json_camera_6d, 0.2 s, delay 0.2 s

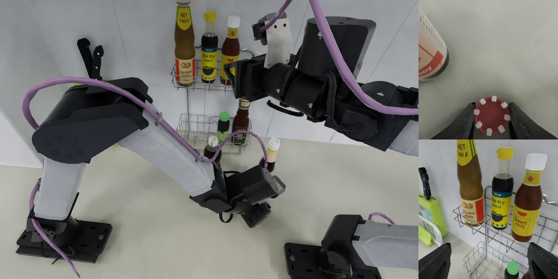R 68 -152 423, -51 -51 69, 86 -33 38, 63. L 144 187 581, 57 33 76, 48 61 -63, 27. Camera 548, 4 -72 -69
{"right": {"position": [0.068, -0.152, 0.423], "rotation": [-0.034, -0.792, -0.610, 0.862, -0.332, 0.383], "gripper": 0.063}, "left": {"position": [0.144, 0.187, 0.581], "rotation": [0.668, -0.721, -0.186, 0.484, 0.610, -0.627], "gripper": 0.027}}

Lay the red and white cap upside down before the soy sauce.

{"right": {"position": [0.068, -0.152, 0.423], "rotation": [-0.034, -0.792, -0.609, 0.863, -0.331, 0.382], "gripper": 0.064}, "left": {"position": [0.148, 0.191, 0.587], "rotation": [0.664, -0.718, -0.207, 0.480, 0.622, -0.619], "gripper": 0.008}}
